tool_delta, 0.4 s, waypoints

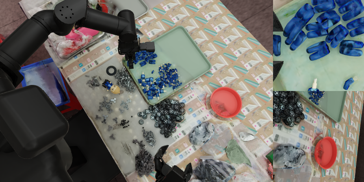R 186 894 -38, 50 60 63, 78 0 -62, 108. L -33 1092 454, 1 100 -1, 10 -1 -100, 52. Camera 1117, 0 97 25, 100 0 0

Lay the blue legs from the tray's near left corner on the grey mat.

L499499508500500500476
